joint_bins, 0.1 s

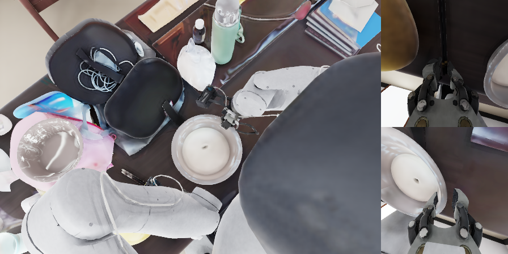R joints -62 -36 39 -121 -29 39 70, 289 -167 64, 12 20 -97, 26 -95 -17, 36. L joints -19 -92 58 -127 -127 20 54, 213 141 58, 27 18 -95, 26 -96 -11, 12. Camera 196 79 945, 17 -16 -97, -68 -74 0

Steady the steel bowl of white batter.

131 129 125 128 131 129 126 12 121 129 129 123 140 133 120 0
